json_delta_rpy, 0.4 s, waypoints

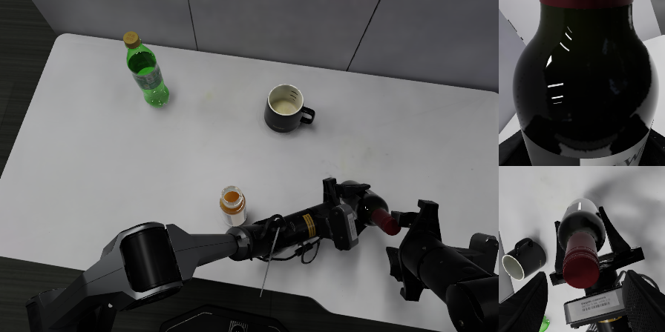R 236 -240 258, 48 13 -87, -87 -2 -49, 53. L 318 -222 116, 51 -84 -21, -79 -36 -49, 61. Camera 99 -23 864, 33 6 -94, 17 -98 0

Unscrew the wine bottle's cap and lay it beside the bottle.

{"right": {"position": {"x": 14.2, "y": 5.4, "z": -21.4}, "rotation": {"roll": -1.5, "pitch": 0.4, "yaw": 1.4}, "grip": 0.52}, "left": {"position": {"x": -0.4, "y": 0.5, "z": -1.0}, "rotation": {"roll": 0.1, "pitch": -0.3, "yaw": 0.3}, "grip": 0.20}}
